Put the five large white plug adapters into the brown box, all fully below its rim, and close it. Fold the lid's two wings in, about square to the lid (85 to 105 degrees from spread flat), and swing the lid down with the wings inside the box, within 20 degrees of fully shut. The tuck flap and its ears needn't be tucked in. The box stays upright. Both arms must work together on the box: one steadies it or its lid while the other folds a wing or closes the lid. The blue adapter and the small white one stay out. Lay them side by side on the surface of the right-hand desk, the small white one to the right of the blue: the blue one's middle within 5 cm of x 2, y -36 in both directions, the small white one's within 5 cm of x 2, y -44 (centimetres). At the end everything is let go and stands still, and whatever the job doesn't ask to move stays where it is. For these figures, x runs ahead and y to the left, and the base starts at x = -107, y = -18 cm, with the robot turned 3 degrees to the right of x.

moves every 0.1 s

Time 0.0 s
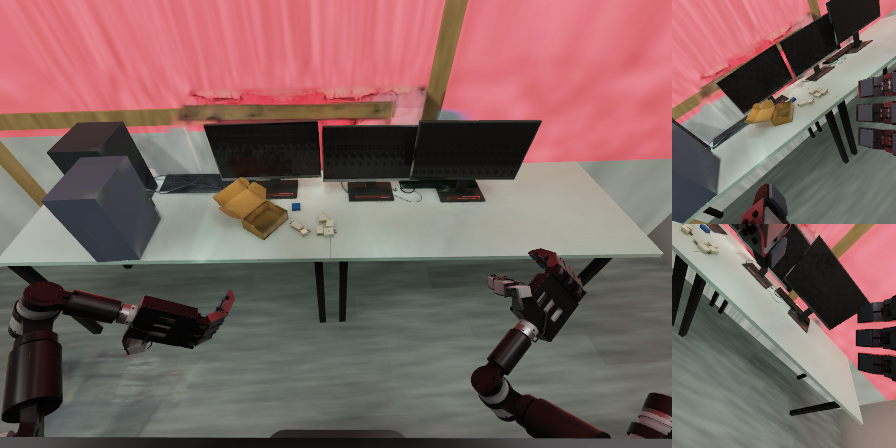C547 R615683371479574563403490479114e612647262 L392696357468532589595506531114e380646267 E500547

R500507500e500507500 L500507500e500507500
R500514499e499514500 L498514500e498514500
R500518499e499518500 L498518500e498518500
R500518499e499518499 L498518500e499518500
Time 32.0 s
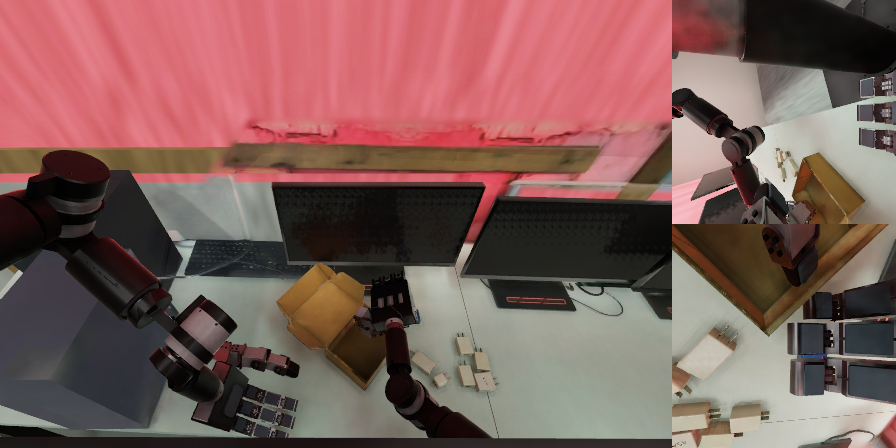C547 R536716354530592476437500422000e571638251 L476683300599499488494584447114e397588331 E500547

hold
hold
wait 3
R499501501500498500500
R498501502500496500500
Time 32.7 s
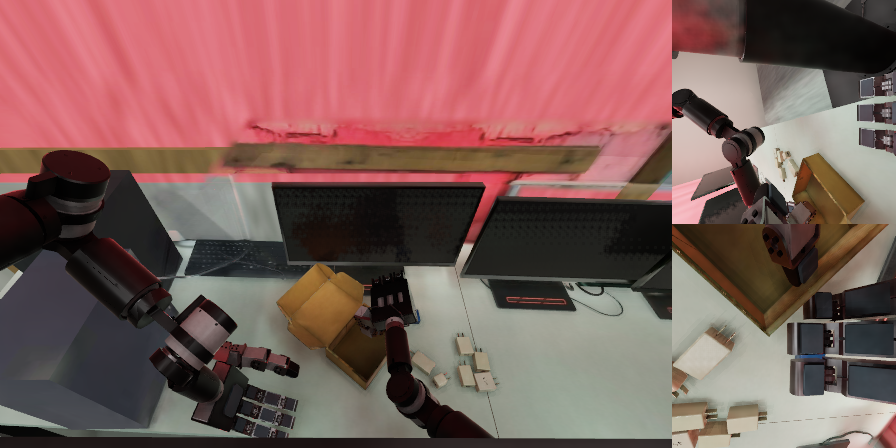C547 R536716354530592476438500421000e572638251 L476683300599499488494584447114e397588331 E500547

R496500504500492500500
R493500506500488500500
R493501507500487500500
R492501506500487500500
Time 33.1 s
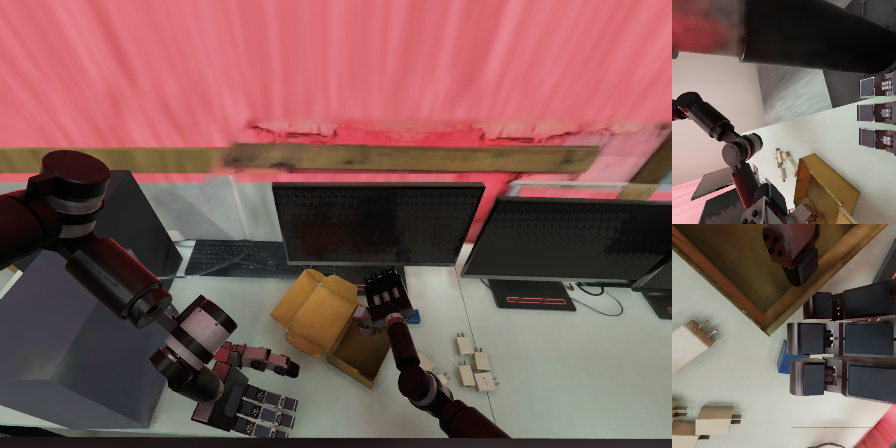C547 R533715357533593482452500412000e578641252 L476683300599499488494584447114e397588331 E500547

R492501506500487499500
R492501506500486499500
R492501505500486500500
R493500505501487500500
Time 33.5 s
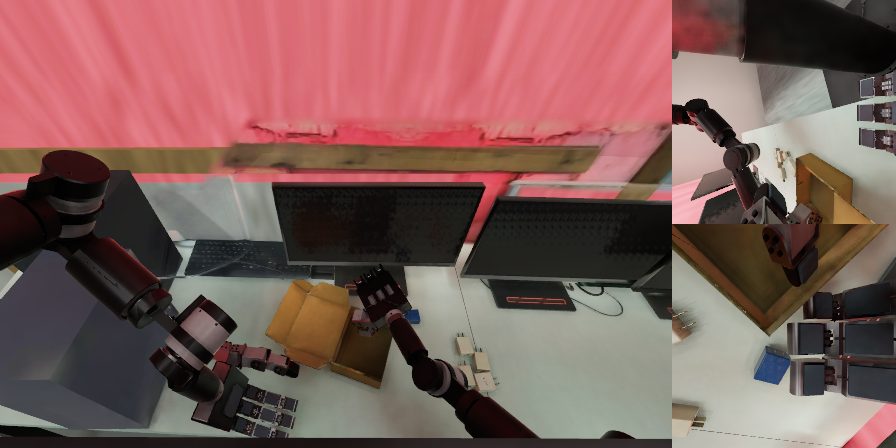C547 R529716359536593488471499404000e587644256 L476683300599499488494584447114e397588331 E500547

R492500505501487499500
R492500505500487499500
R495500504500491499500
R498501503500494499500
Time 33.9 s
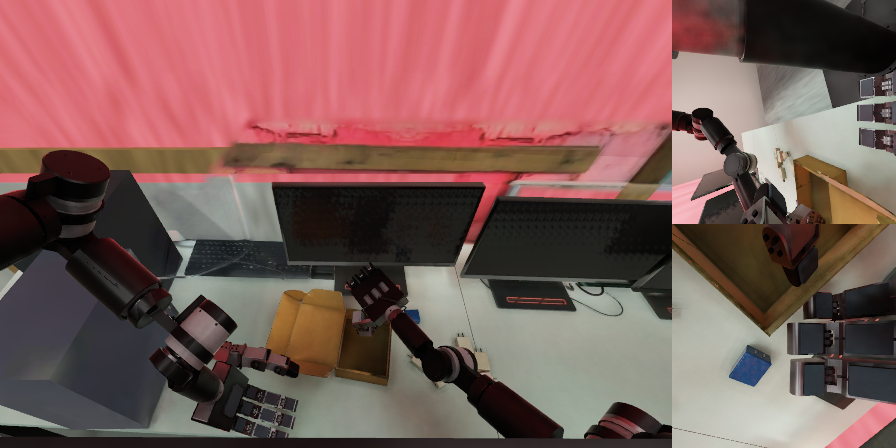C547 R526716360538592494486500401000e595646262 L476683300599499488494584447114e397588331 E500547

R499501501500497500500
hold
hold
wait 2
R500500500500500500514
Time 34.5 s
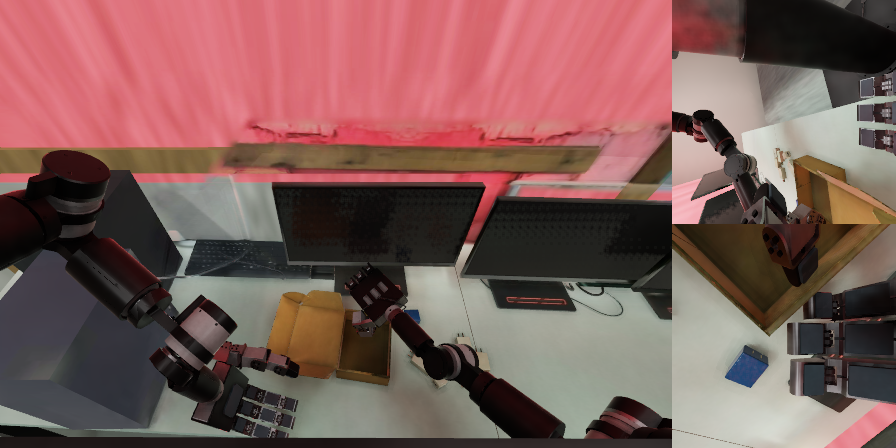C547 R526716360538592495488499401004e596646264 L476683300599499488494584447114e397588331 E500547

R500501500500500500511
R499501500500500500519
R499500500500500500513
R500500499500500500521
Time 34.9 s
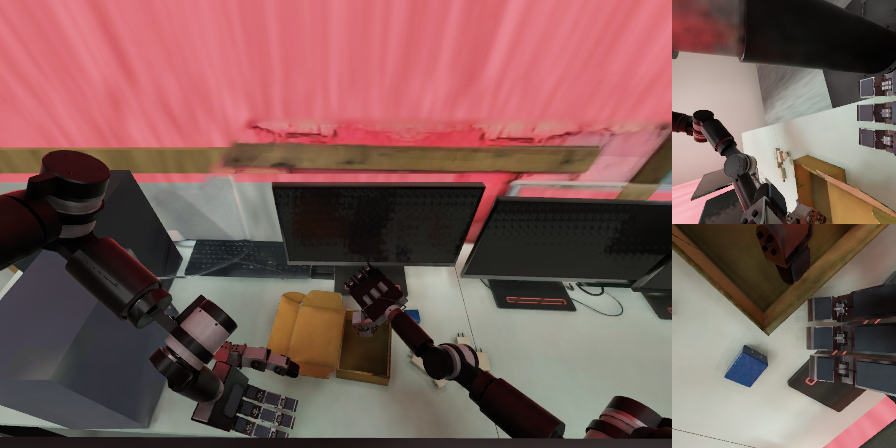C547 R526716360538592495488500401034e596646263 L476683300599499488494584447114e397588331 E500547

R500500498500500500517
R500493499500500500505
R500487499
R499472499
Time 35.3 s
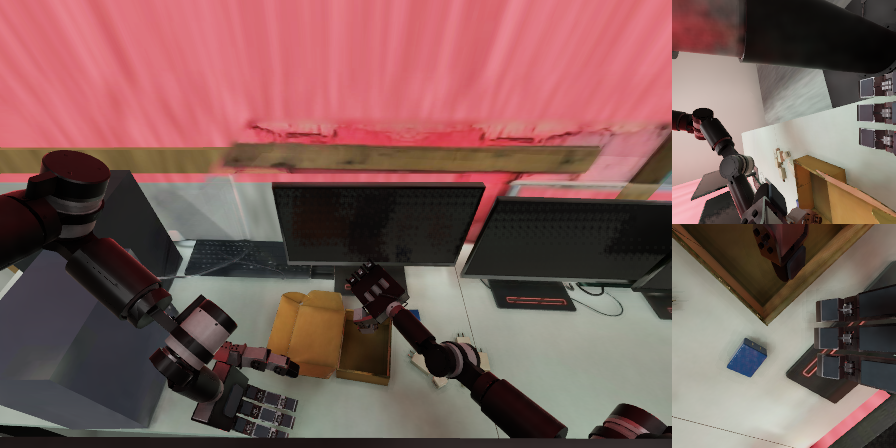C547 R527711361539592495488500401044e595645260 L476683300599499488494584447114e397588331 E500547

R499461498
R506466491500503502500
R513475483500506502500
R523491472501511503506
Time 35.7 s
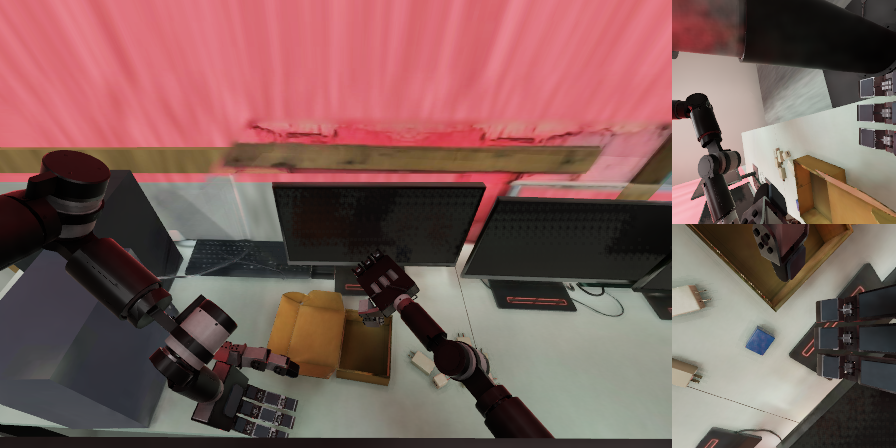C547 R530697356536593494481501402046e590643246 L476683300599499488494584447114e397588331 E500547

R531504463502514504506
R538513458503516504500
R540515457503517504506
R539516458502516504508
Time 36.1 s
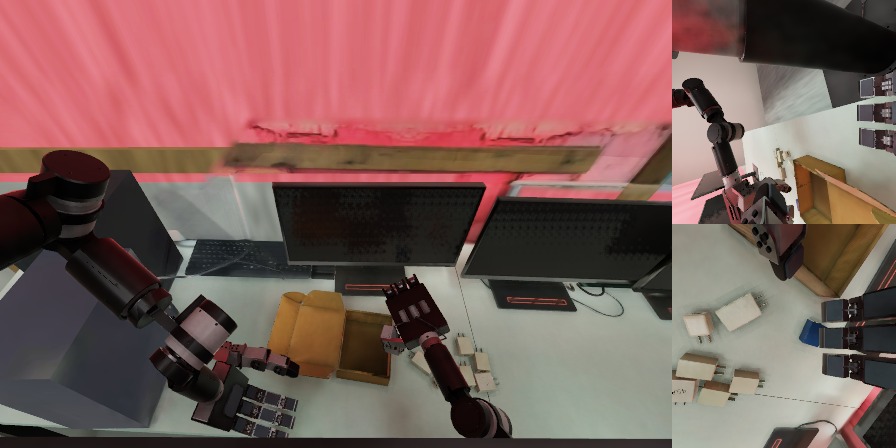C547 R545702340528596491459503409054e595640228 L476683300599499488494584447114e397588331 E500547

R536515460502515504500
R526511472502511502500
R517507482501507501500
R508503492501503501500
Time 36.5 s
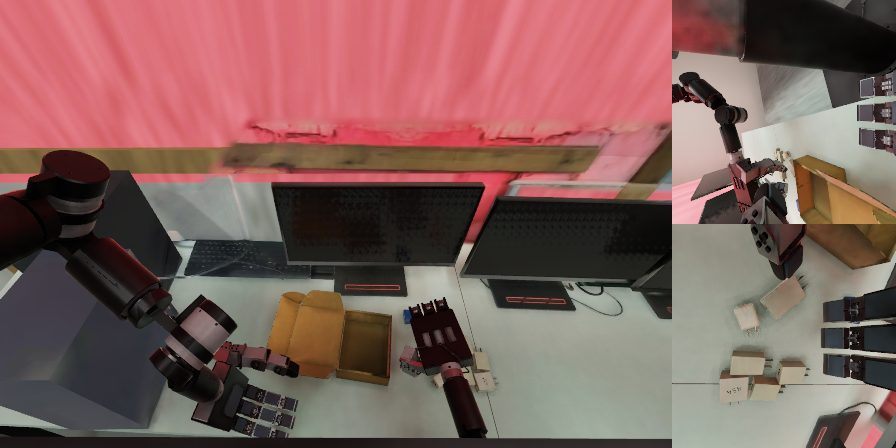C547 R555706330523597489446504416056e599637219 L476683300599499488494584447114e397588331 E500547

R502501497
hold
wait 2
R501509499499506499500
R502518499499512499500
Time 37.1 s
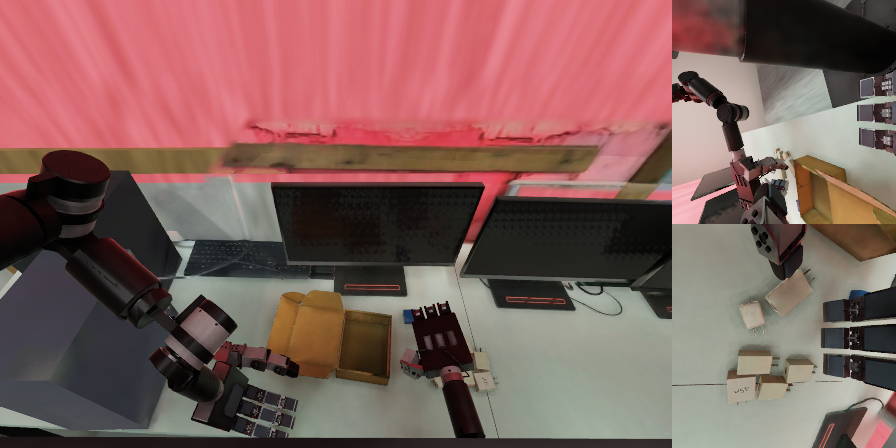C547 R556709329523596488441504419056e597637220 L476683300599499488494584447114e397588331 E500547

R499522499500510501500
R499523500500505500500
R500516500
R500509501
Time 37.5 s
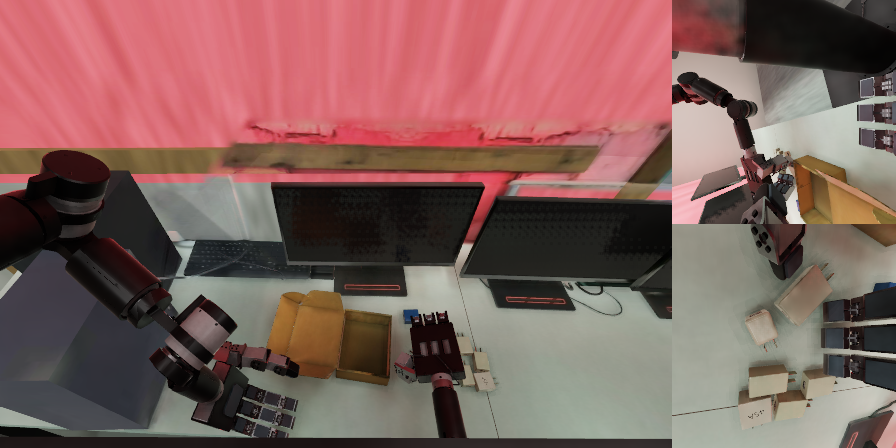C547 R556717328522597485435503424056e592638224 L476683300599499488494584447114e397588331 E500547

R502506502501500500477
R503505504500500500477
R502504502500500500495
R501502501500500500491
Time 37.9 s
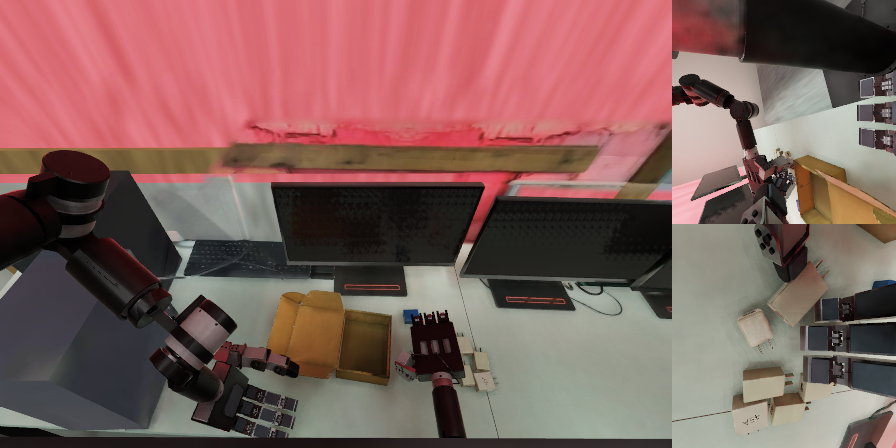C547 R556718330521597487435504424023e592639226 L476683300599499488494584447114e397588331 E500547

hold
R500500500
R500496500
R500493500
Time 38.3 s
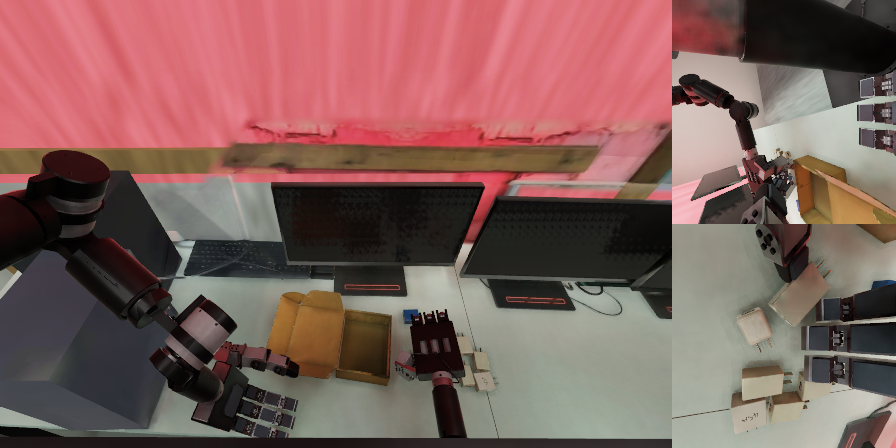C547 R557717330522597487436504424023e592639225 L476683300599499488494584447114e397588331 E500547

R500481500
R500471499
R499476499
R499485498
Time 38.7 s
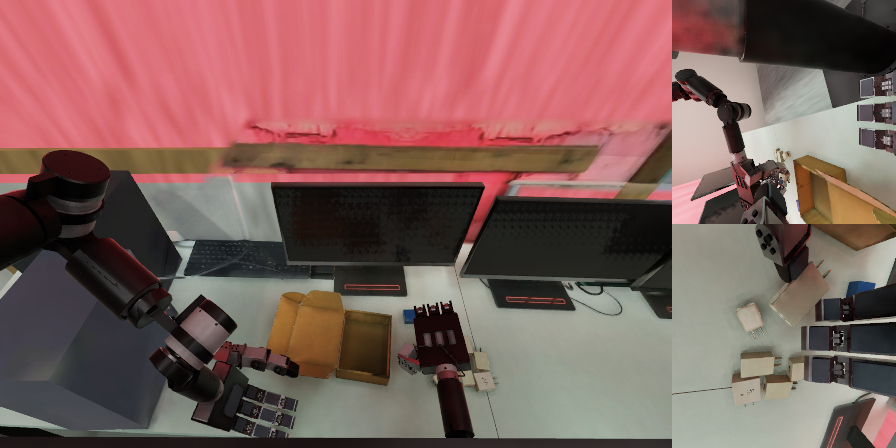C547 R557707330522597487436504424023e592637220 L476683300599499488494584447114e397588331 E500547

R500493499
R500498500
hold
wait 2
R493498503502498500500
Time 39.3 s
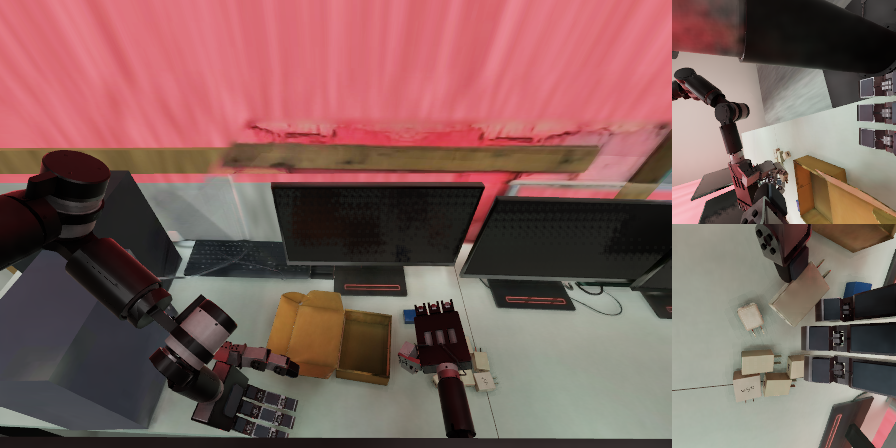C547 R556706330522597487436504423023e592636220 L476683300599499488494584447114e397588331 E500547

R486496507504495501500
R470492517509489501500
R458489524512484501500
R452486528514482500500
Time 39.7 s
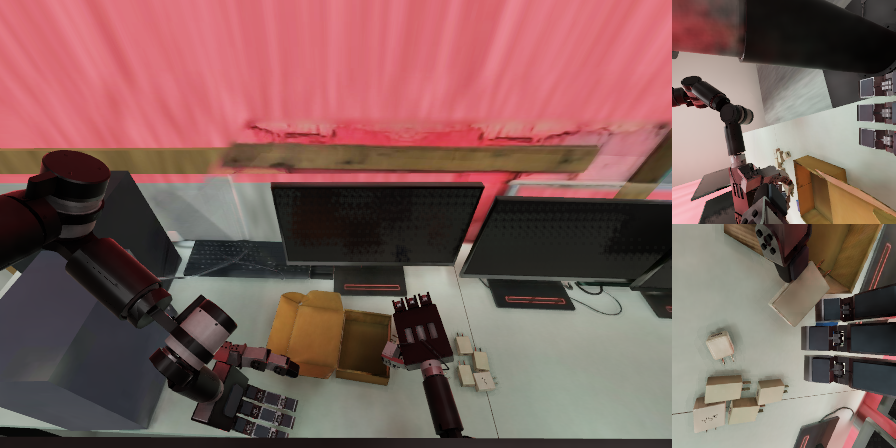C547 R541703337520598503450513414023e595641228 L476683300599499488494584447114e397588331 E500547

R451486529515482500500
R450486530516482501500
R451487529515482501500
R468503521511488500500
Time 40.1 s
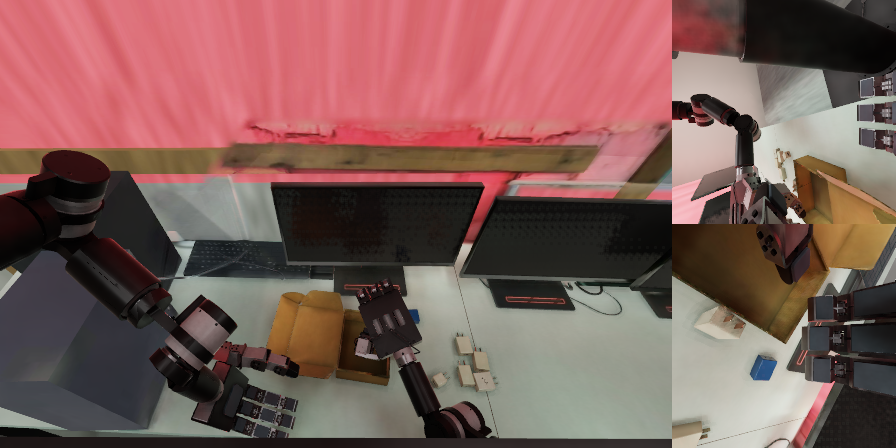C547 R521699348514595528472531409023e596645246 L476683300599499488494584447114e397588331 E500547

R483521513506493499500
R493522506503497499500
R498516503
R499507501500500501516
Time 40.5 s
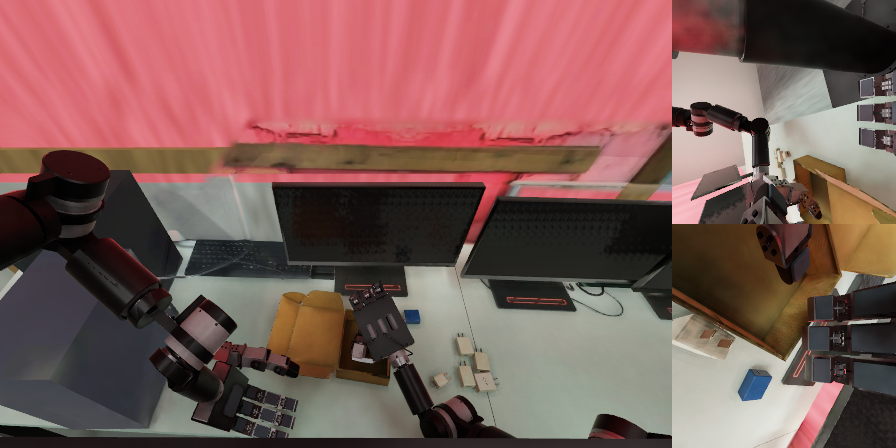C547 R519707350514594532476534409029e591645256 L476683300599499488494584447114e397588331 E500547

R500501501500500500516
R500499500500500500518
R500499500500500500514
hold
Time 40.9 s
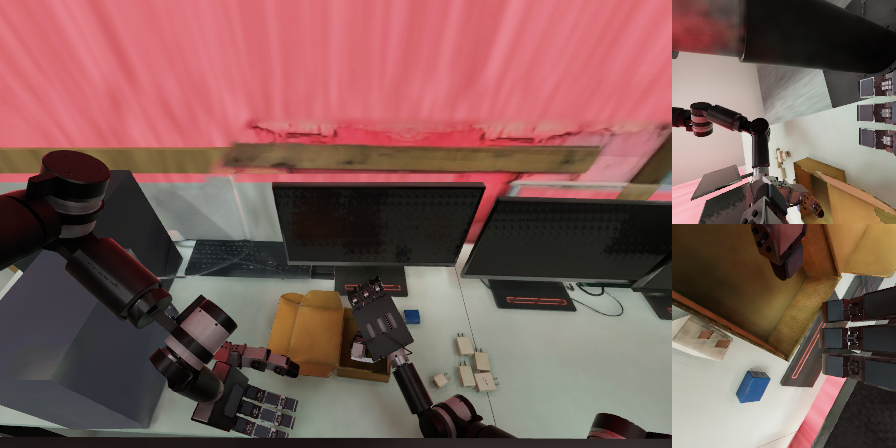C547 R519706350513594532476534409053e591645256 L476683300599499488494584447114e397588331 E500547

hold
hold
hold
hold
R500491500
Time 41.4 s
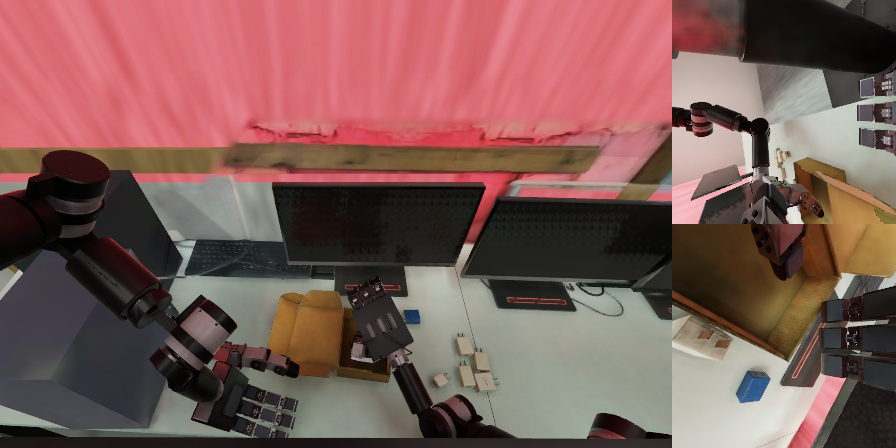C547 R518706350513594532476534409052e593646255 L476683300599499488494584447114e397588331 E500547

R501481499
R514479493496497503505
R527482487492494504505
R528490488493495503500
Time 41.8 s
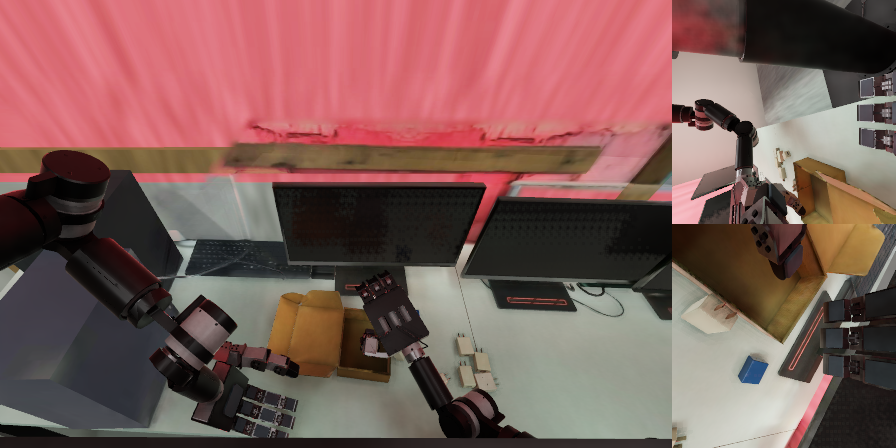C547 R525697347508596527480528406056e606647248 L476683300599499488494584447114e397588331 E500547

R521494491495496502500
R511498495498498501500
R504500499
hold
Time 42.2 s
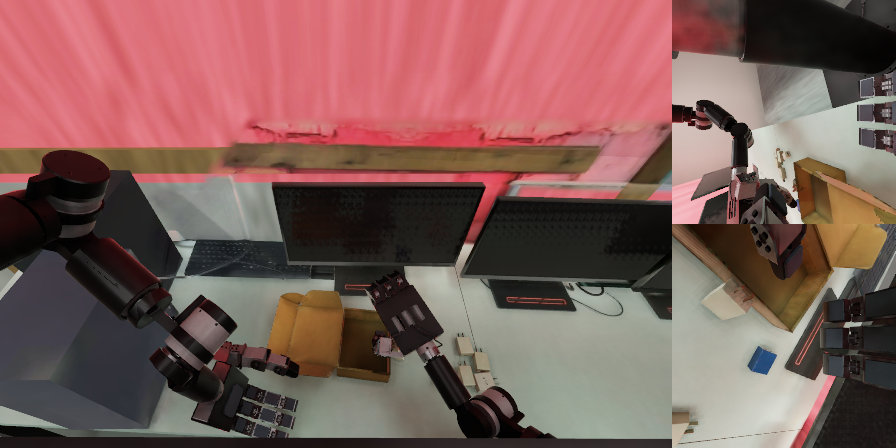C547 R529696346506597524481525405056e613646246 L476683300599499488494584447114e397588331 E500547

hold
hold
R500507499499501500500
R500514499
R501514499
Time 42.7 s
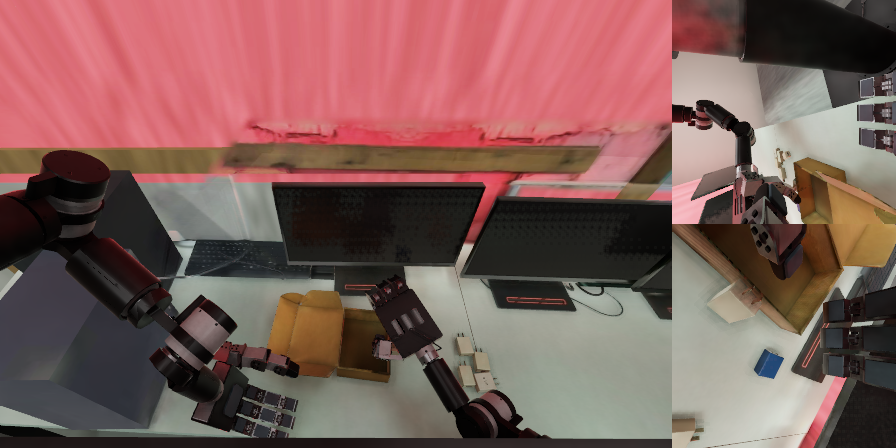C547 R530700345506597522481523405056e612646247 L476683300599499488494584447114e397588331 E500547

R503512500501501500500
R508507499
R513502497
R515499496
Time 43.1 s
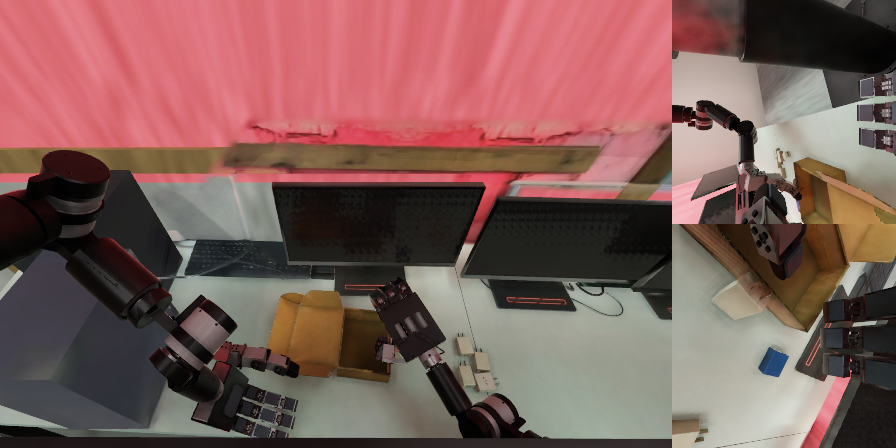C547 R532702344506597524480525405056e613646247 L476683300599499488494584447114e397588331 E500547

R517501496
R516501497
R516501497
R517500496
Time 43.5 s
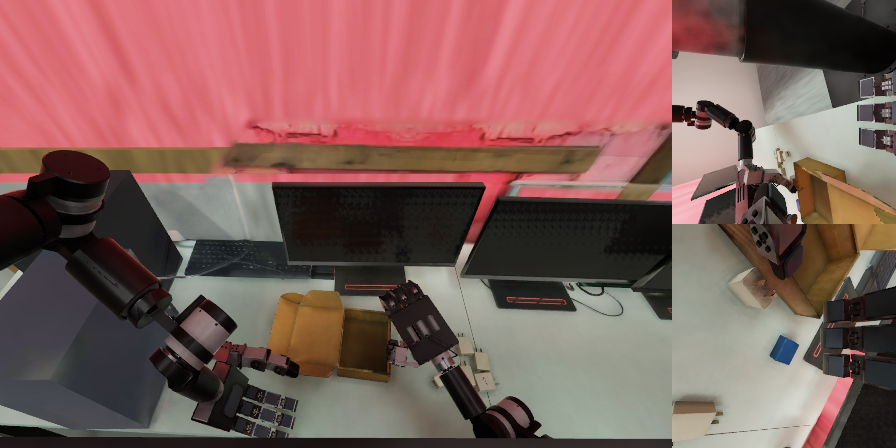C547 R539702343506597523480524405056e619645245 L476683300599499488494584447114e397588331 E500547

R518500496
R518500495498500499500
R518499493497501498500
R517496483489502492500
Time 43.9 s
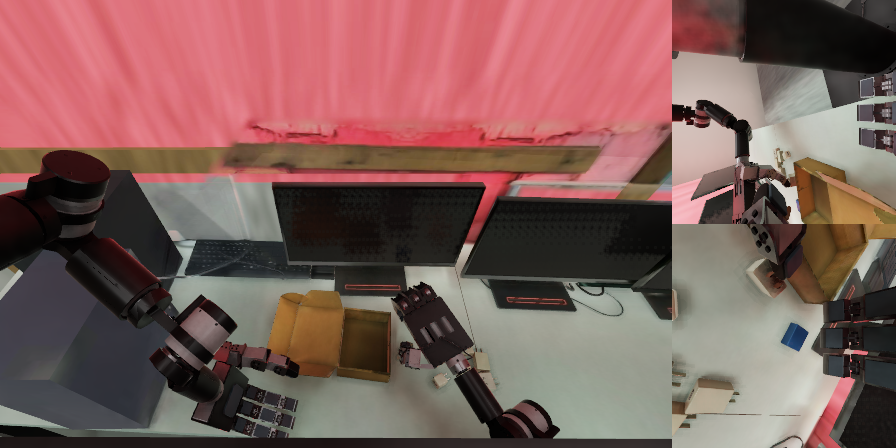C547 R547701340510598519480521404056e625643240 L476683300599499488494584447114e397588331 E500547

R516493474481502486500
R512494476483501489500
R507496481487501493500
R503498491493501496500
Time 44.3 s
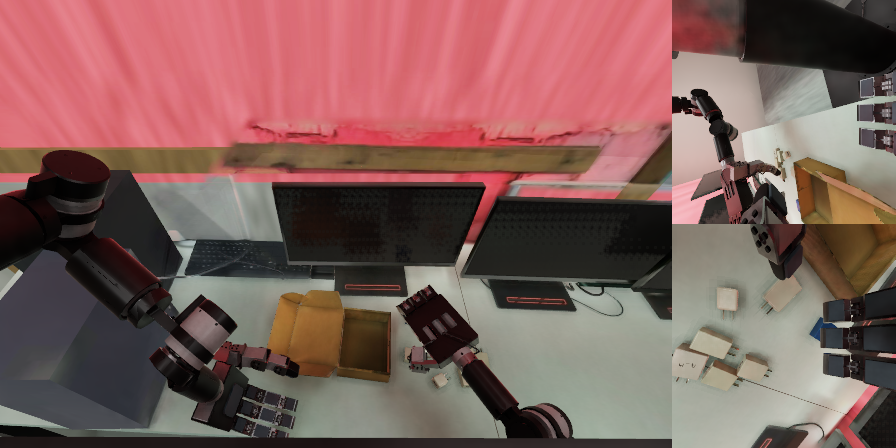C547 R552699332525597499480504402056e623640228 L476683300599499488494584447114e397588331 E500547

R499499496
hold
hold
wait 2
R500507501
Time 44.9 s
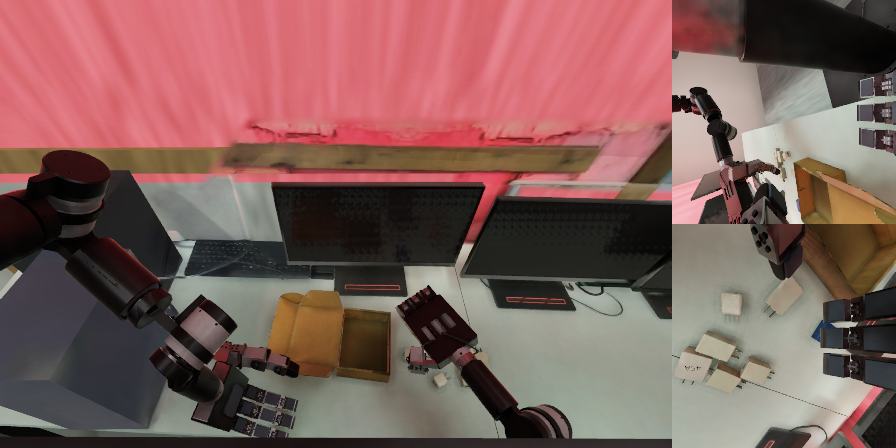C547 R551699331525597497479503402056e622640227 L476683300599499488494584447114e397588331 E500547

R499514501
R499524502501501500500
R498531503
R499531502
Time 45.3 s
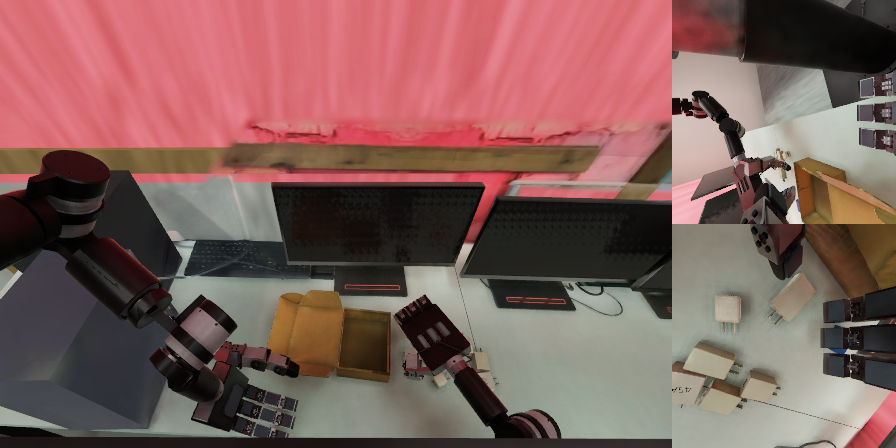C547 R551710331525597497478503402056e622642232 L476683300599499488494584447114e397588331 E500547

R499527503
R500519502
R500511501
R500506503500501500476
